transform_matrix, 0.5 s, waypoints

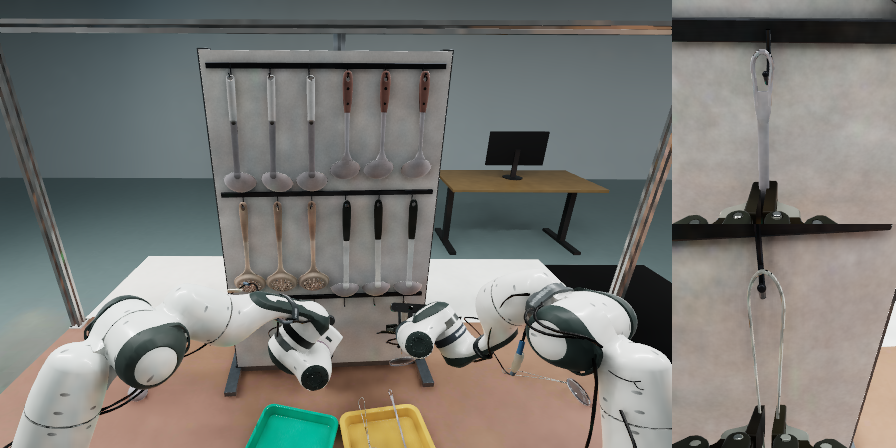R 683 -223 219, 86 -5 -50, -6 -100 -1, 11. L 634 84 238, 94 8 -33, 8 -100 0, 6. Camera -394 -2 1057, 92 1 -38, 2 -100 0
right matrix: 0.502 -0.063 0.862 0.683 -0.040 -0.998 -0.049 -0.223 0.864 -0.010 -0.504 0.219; gripper: 0.011
left matrix: 0.333 0.081 0.939 0.634 0.027 -0.997 0.076 0.084 0.943 0.000 -0.334 0.238; gripper: 0.006

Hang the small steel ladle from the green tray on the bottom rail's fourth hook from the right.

right matrix: 0.504 -0.059 0.862 0.682 -0.024 -0.998 -0.054 -0.223 0.864 0.007 -0.504 0.219; gripper: 0.000
left matrix: 0.345 0.072 0.936 0.636 0.026 -0.997 0.068 0.084 0.938 0.001 -0.346 0.238; gripper: 0.000
